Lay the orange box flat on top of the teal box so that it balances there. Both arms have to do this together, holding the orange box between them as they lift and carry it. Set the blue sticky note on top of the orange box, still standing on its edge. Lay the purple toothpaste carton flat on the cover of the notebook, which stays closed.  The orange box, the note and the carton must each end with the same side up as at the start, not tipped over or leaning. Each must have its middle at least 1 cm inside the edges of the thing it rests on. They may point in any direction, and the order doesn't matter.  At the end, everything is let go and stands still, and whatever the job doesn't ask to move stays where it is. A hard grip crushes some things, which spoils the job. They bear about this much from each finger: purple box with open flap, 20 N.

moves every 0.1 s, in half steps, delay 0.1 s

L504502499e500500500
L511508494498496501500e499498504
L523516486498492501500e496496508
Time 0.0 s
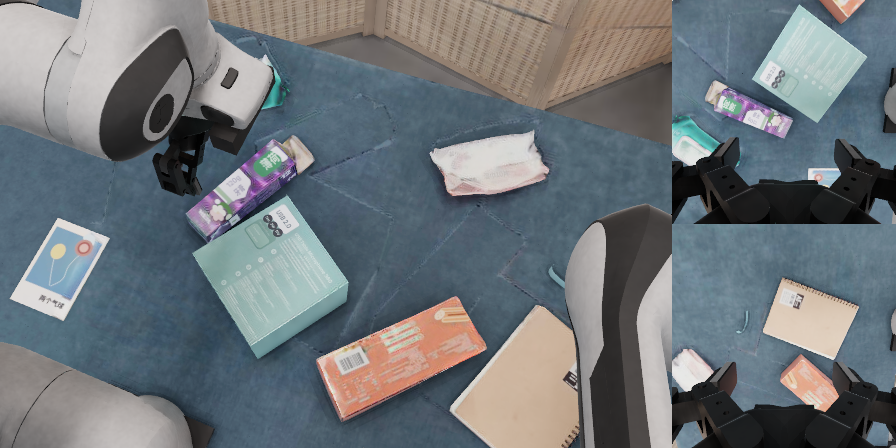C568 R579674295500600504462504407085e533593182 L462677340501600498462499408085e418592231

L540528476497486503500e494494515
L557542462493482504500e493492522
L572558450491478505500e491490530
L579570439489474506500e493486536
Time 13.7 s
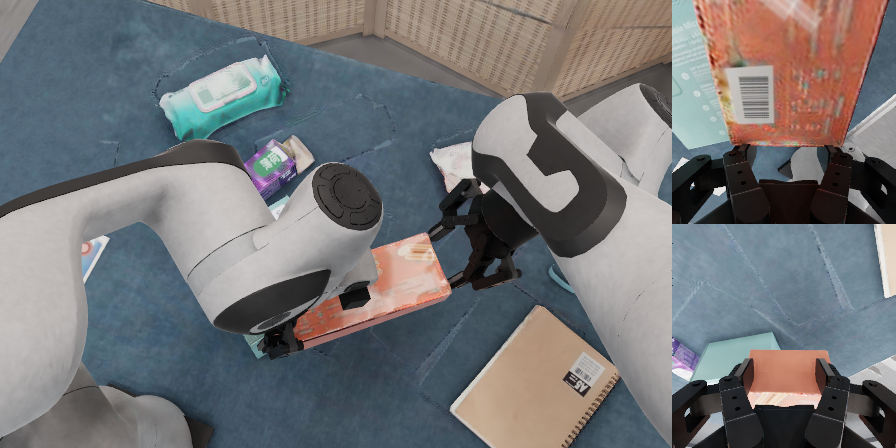C568 R532707319449585485531502405055e549585231 L473711300468594490528499404055e411588245

R405500524494518502500 L453476573506512485500
R403506527494518502500 L454480575506512485500
R406508528494516500500 L458484574506512485500
R407512530494516500500 L458490574507512485500
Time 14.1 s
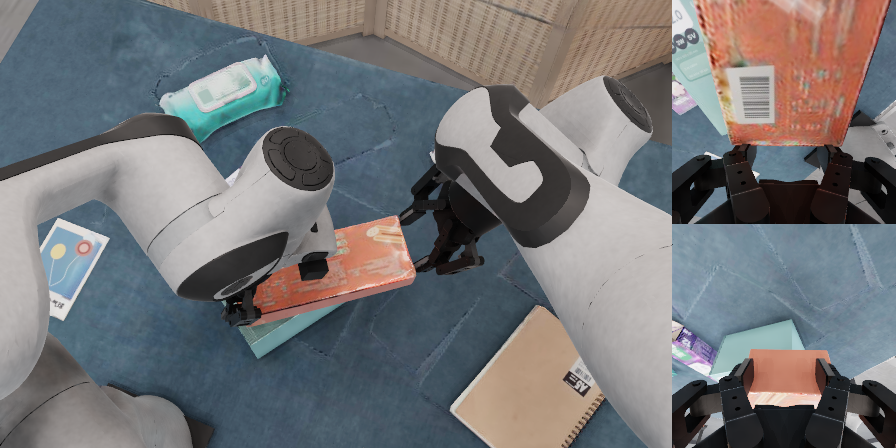C568 R522707324447584490523503403055e547586233 L462710310467594491522498402055e410590242

R409514531494516500500 L461496572507512485500
R414516527494516500500 L468500566507510485500
R432512517494512500500 L487498549508508487500
R441516512496510499500 L497504539506506487500
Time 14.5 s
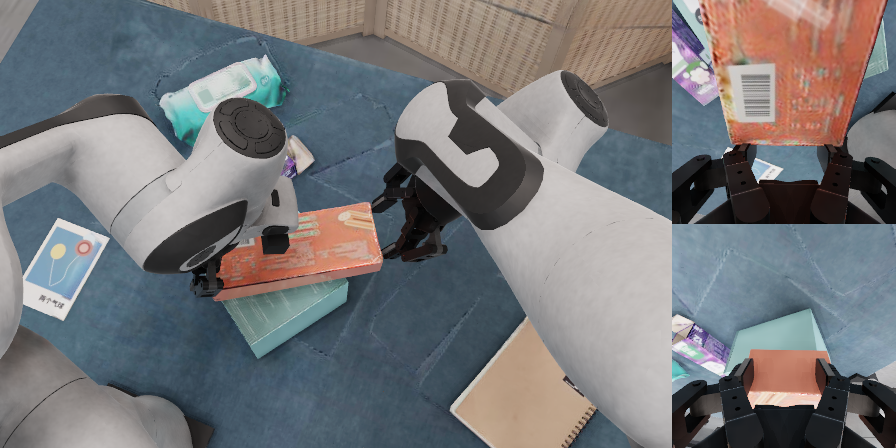C568 R513710330446584492517502402055e545587238 L452711319468595493516498401055e411590241

R448518509496510499500 L503510535507506489500
R450518509496510501500 L505516532505504490500
R450516509496508501500 L506518530503504490500
R454512507496508501500 L509516526504502492500
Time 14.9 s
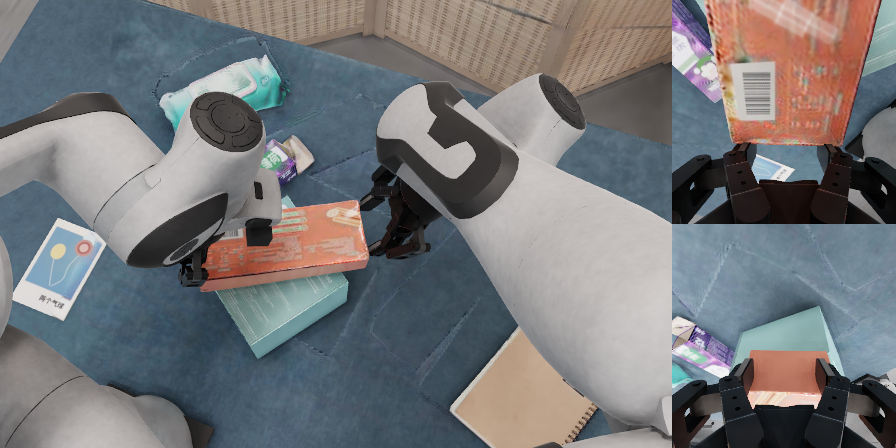C568 R510713332446584493515501401055e544588242 L448713323469595495513499401055e411590241

R460510505498506501500 L515516520504502492500
R465508502 L520516516504500492500
R468508498 L524518513504500492500
R468508498 L524518513504500492500e498492532
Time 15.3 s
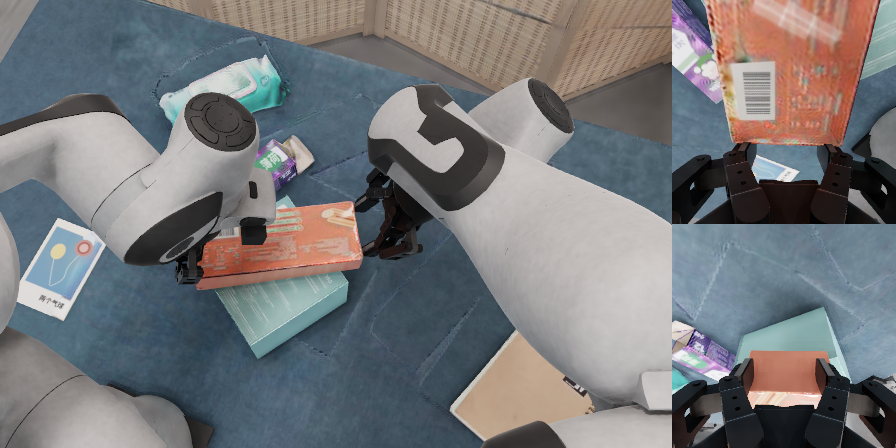C568 R508716332446584493513500401055e543589244 L447716324469595495512499401055e413588243

R468508498 L524518513504500492500e496494533
R468506500 L525514511504498492500
R470502500 L526510508504498492500
R470500500 L528508507504498494500
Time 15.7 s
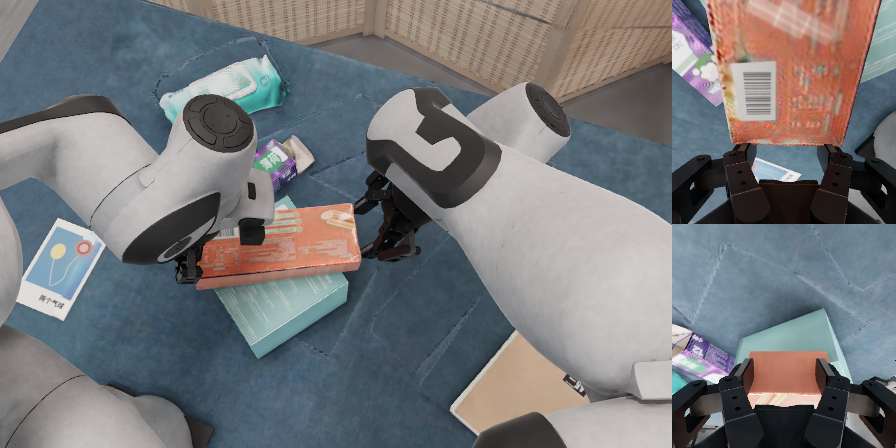C568 R508718332446584493512500401055e543589246 L446717325470595495511498401055e414588245

R470498500 L528506507504498494500
R470498500 L528506507504498494500
R470498500 L528506507504498494500
R470498500 L528506507504498494500
R470498500 L528506507504498494500
R485498501 L515506506504498494500
R499496503 L499504504504498494500
R512494504 L486502503504498494500
R527492505 L474500498504496494500
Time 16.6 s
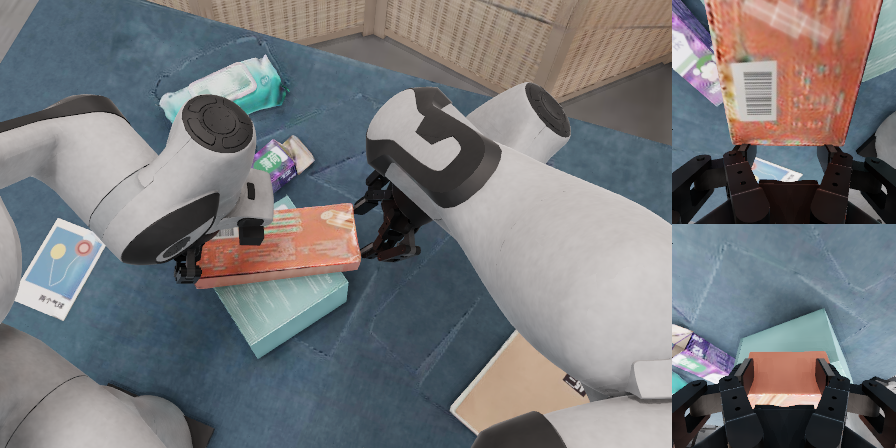C568 R508718332446584493512500401055e543589246 L446718325470595495511498401055e414588246

R534492505 L469496496504496494500
R541490507 L468492492504498494500
R540484505 L473484490504500492500
R539478503 L477476489504500492500
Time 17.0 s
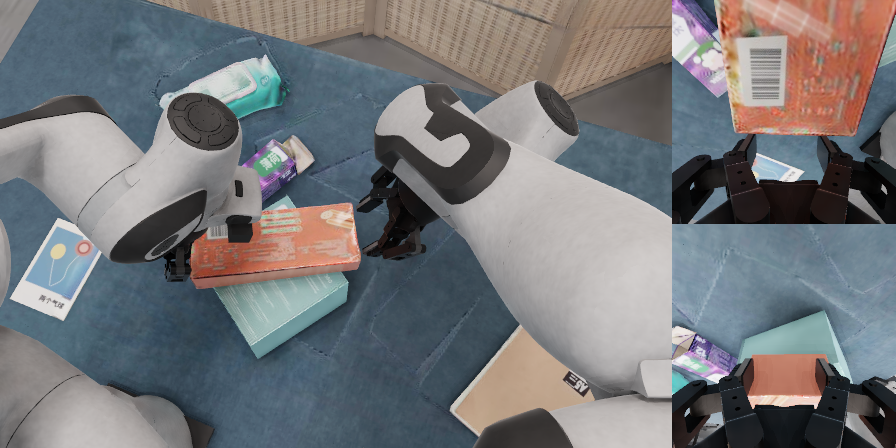C568 R510717333445583493512500401055e543589246 L442718326470595495512499401055e413588245

R561488498501508491500 L466464501504500488500
R585496490500516483500 L452456514504500486500e439542426
R580498485500516483500 L458462512504500486500e443540437
R594502478500522477500 L453456518503498484500
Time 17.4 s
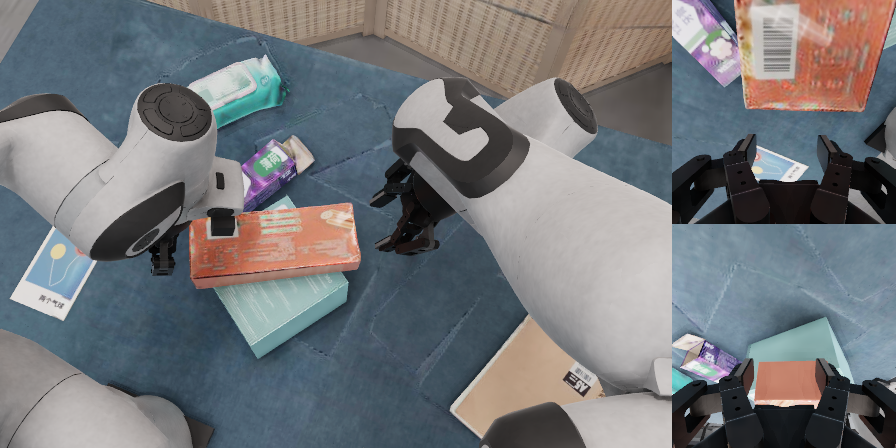C568 R515717335445584495509500400055e544589246 L438715328473596496511499401055e410590240

R600504472500526475500 L451452525504500482500
R608504469500528470500 L445446531504500482500
R613504466499530471500 L439442538504500480500
R617504464499532471500 L437442538504500480500
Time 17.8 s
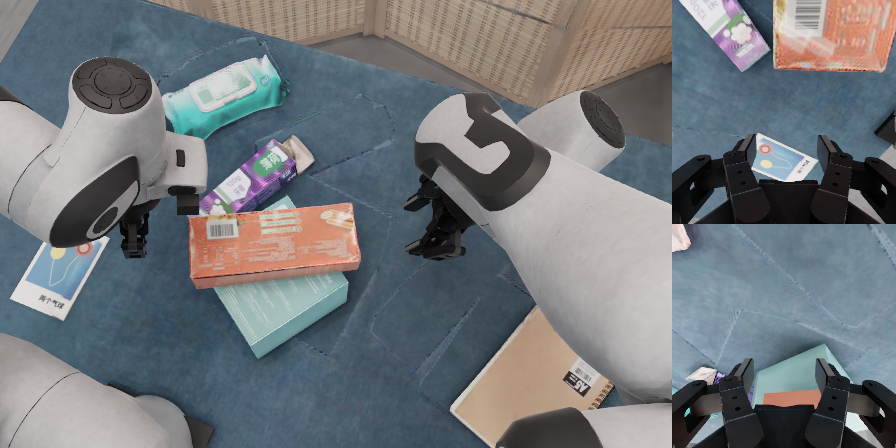C568 R527720334453588500498499400055e546589244 L431710333481598497511500401055e406593235

R615504465499532471500 L438442536504500480500
R615504465499532471500 L441446533502500480500
R613504466497532472500 L446450529502500480500
R609504467497532472500 L454452526500500481500
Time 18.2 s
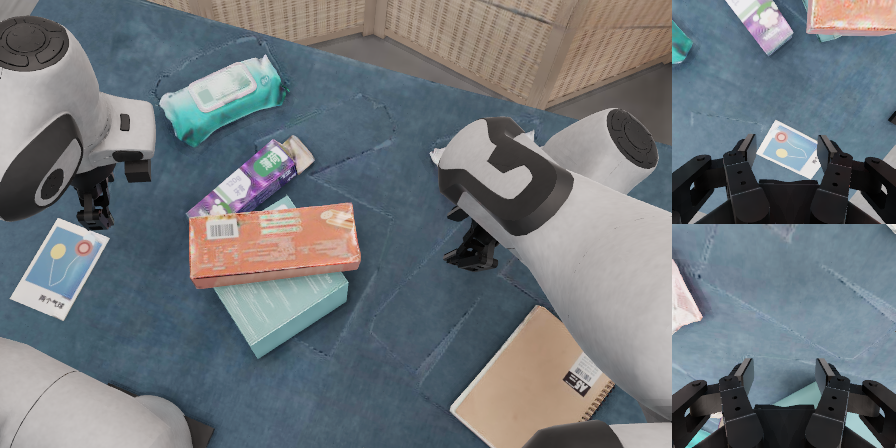C568 R542723332464593505484498401055e548588241 L421703339490599499511501401055e404595232

R610506469497532472500 L465458521500500483500
R610506469497532472500 L473464513499498484500e464520489
R608506469495532472500 L482470510499498484500e465520491
R608510469495532474500 L494478502497500486500
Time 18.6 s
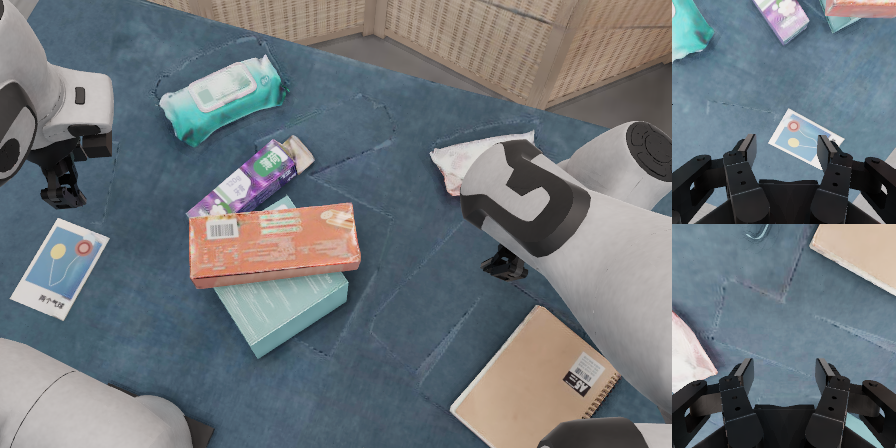C568 R557725329476597506469498405055e550588240 L414699344494600501512502401055e402596232

R609514471495532474500 L506482498498502488500
R609518473493532475500 L514486493497502491500
R602524476493530475500 L516488490497502491500
R591528482492526477500 L516490490497500491500
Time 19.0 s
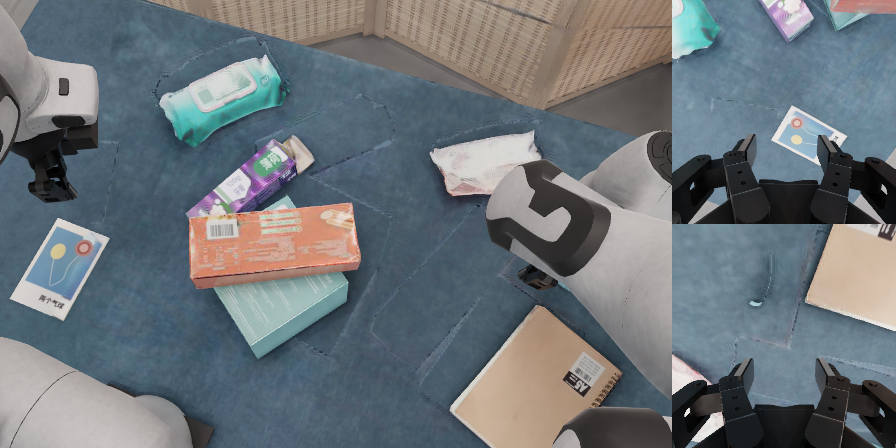C568 R571727326486599504456498410055e552588241 L412697345496600501512502401055e401596232

R578530486494522481500 L516490490497500491500
R564526491496520482500 L514490491497500491500
R556520496497516484500 L516490490497500491500
R546518499497512486500 L514490491497500491500
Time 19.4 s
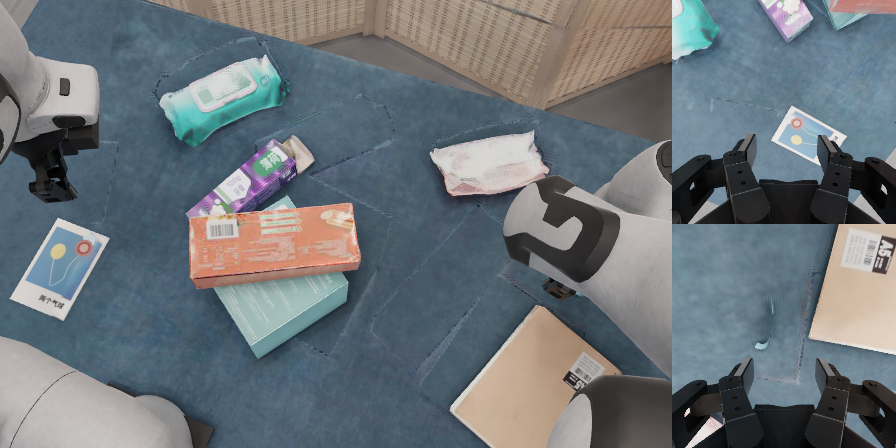C568 R580732323493600501447497415055e553589244 L412697345496600501512501401055e401596232

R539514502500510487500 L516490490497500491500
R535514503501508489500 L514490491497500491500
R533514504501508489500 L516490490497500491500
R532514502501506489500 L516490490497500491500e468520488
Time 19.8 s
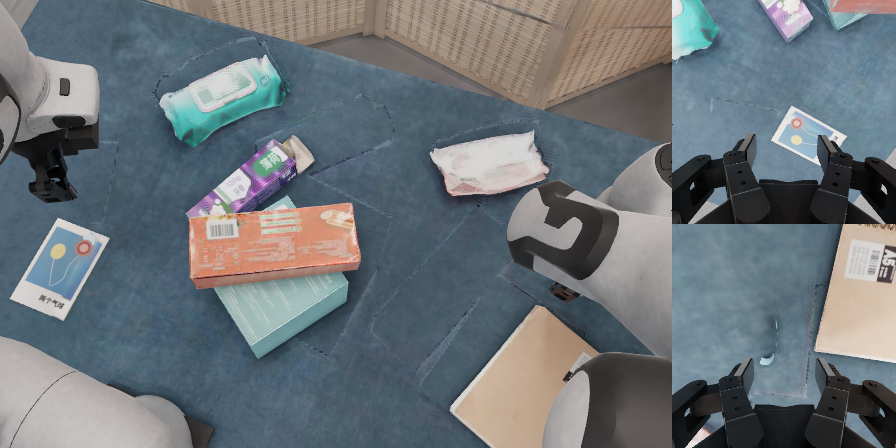C568 R583734322495600500444497417055e554590247 L412697345496600501512501401055e401596232

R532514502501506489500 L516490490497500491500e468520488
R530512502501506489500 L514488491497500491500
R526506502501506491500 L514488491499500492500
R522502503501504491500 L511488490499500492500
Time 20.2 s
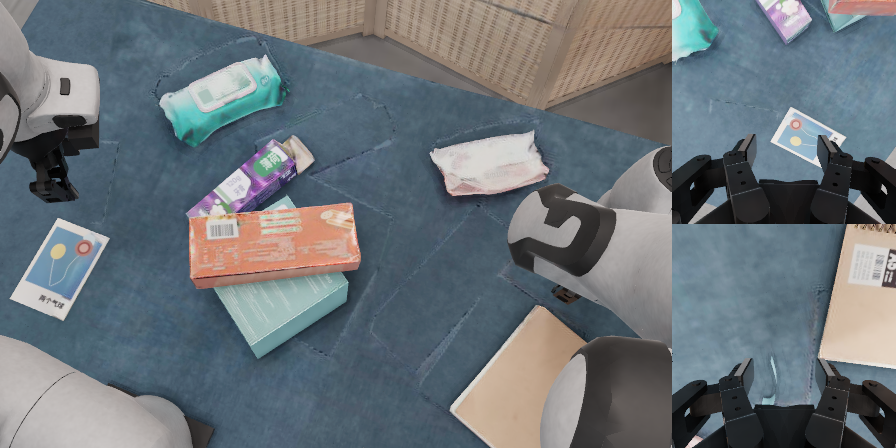C568 R585737322497600499442497418055e554591249 L412698345497600500512501401055e400596232

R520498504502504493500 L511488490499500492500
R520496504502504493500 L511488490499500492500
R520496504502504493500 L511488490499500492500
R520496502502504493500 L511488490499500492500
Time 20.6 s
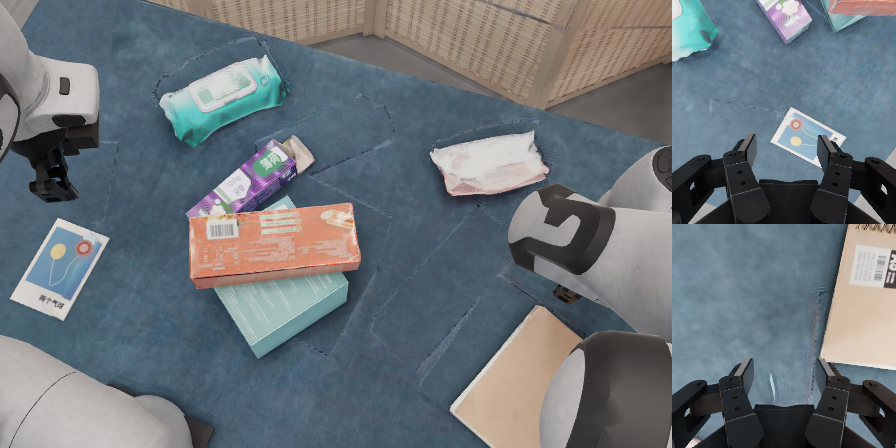C568 R586737322497600499442497419055e554591249 L412698345497600500512501401055e400597232

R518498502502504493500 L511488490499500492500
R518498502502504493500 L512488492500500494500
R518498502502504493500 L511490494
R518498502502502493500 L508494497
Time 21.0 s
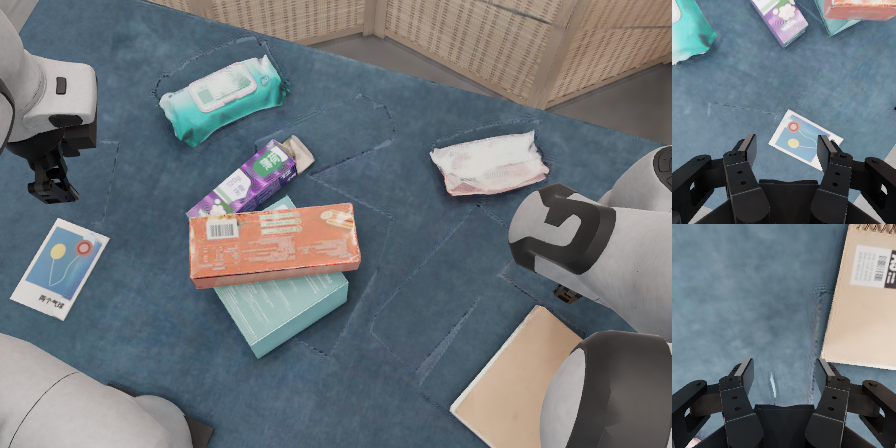C568 R586737322497600499442497419055e554591249 L413697344499600500511500401055e398598231

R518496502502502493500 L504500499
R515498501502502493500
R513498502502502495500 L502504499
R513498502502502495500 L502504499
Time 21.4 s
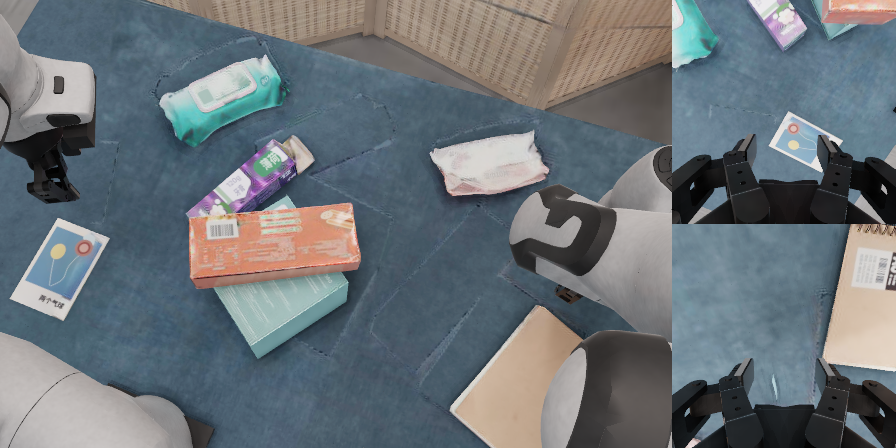C568 R586737322498600499442498419055e554591249 L413696344500600501511500401055e397599230

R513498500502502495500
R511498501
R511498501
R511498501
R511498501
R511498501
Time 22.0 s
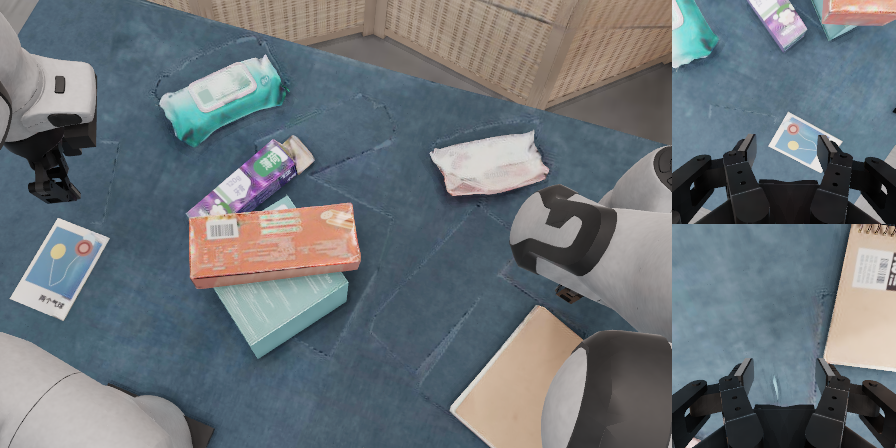C568 R587737322498600499441498419055e554591249 L414696344500600500512500401055e397599230

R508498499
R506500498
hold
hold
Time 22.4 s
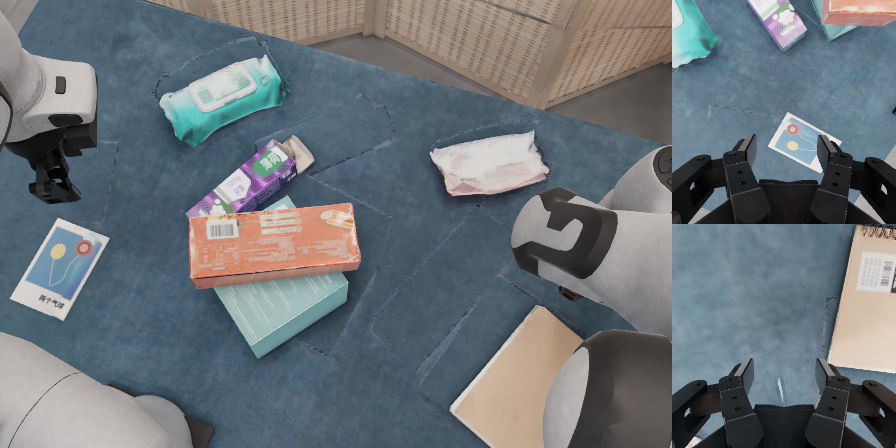C568 R588736323500600500441500419055e555591249 L414696344500600500512500401055e397599230

hold
R499500496
R480502511500500500495
R465502527500498500495
R445506544500498500495
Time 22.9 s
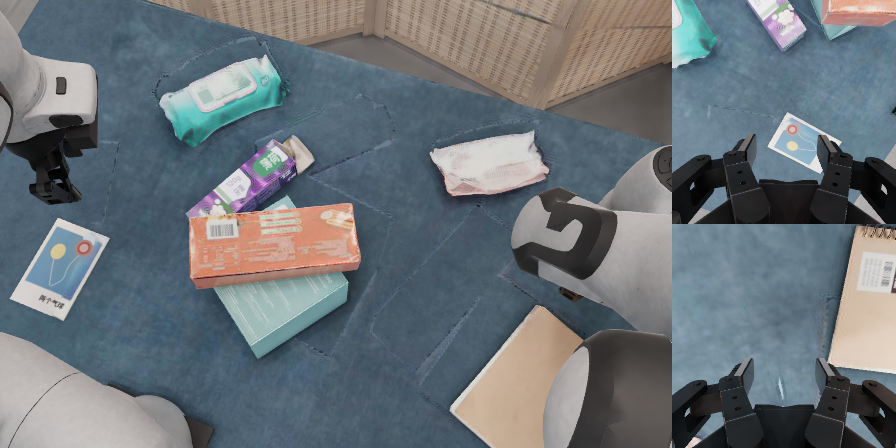C568 R588737323500600500441500419053e554591250 L414696344500600500512500401055e397599230

R435510556
R440512552500496500500
R454524543
R469532532
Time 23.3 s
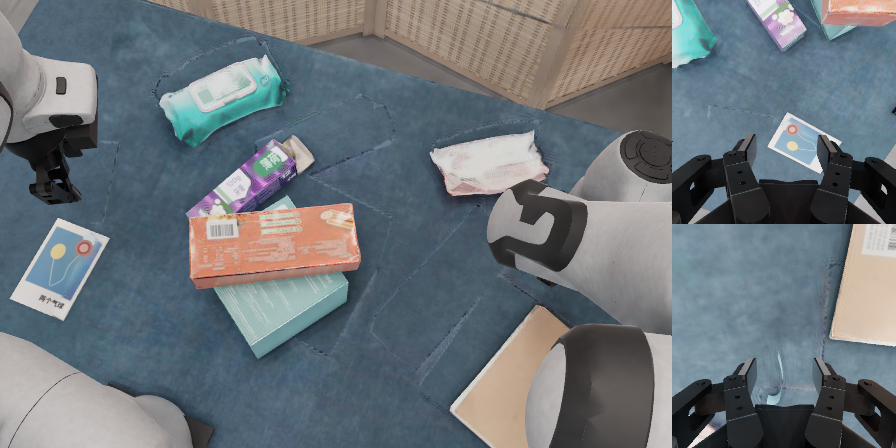C568 R580737329500600500442500419050e553593252 L414696344500600500512500401055e397599230

R477534527
R481532524
R482524521
R483520518
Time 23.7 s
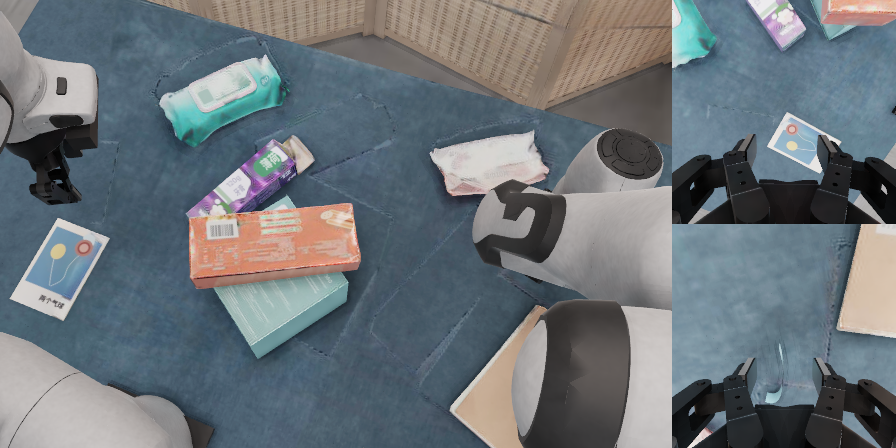C568 R578742331501600500443500418050e552595257 L414696344500600500512500401055e397599230

R484518516
R486516513
R487518513
R487518513
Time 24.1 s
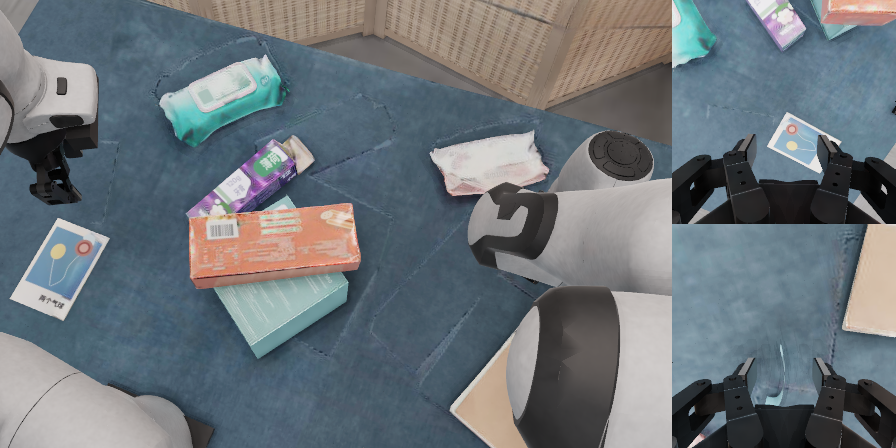C568 R577745331502600499443500418050e552597260 L414696344500600500512500401055e397599230

R487514513
R487508513
R487504513
R487500513
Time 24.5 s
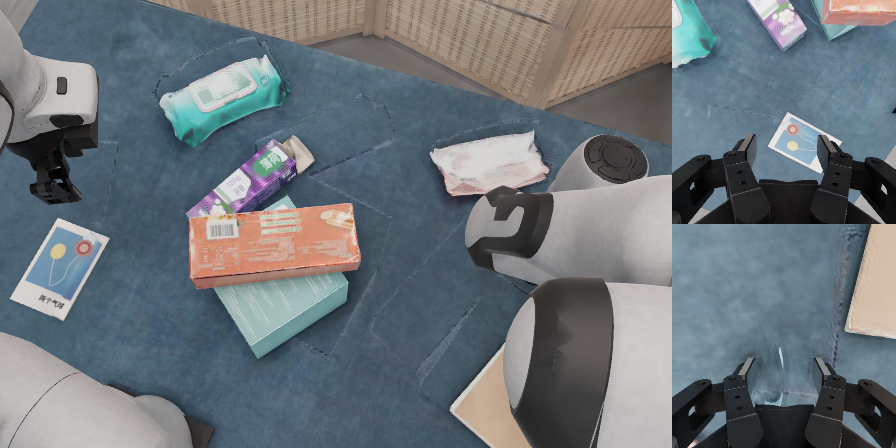C568 R577747331502600499443500418050e552598261 L414696344500600500512500401055e397599230

R487498513
R487498513
R487498513
R489500510
R494500506
